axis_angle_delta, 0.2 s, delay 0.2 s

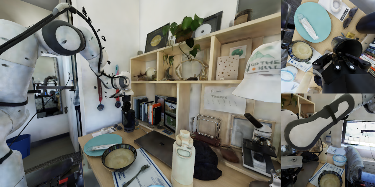R 586 185 212, 0 0 -100, 87 49 0, 7. Camera 161 -484 482, 65 75 -12, 76 -65 -1

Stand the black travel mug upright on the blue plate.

position: -5.1 1.5 0.0; rotation: 0.00 0.04 -1.00 3.8; gripper: 0.0
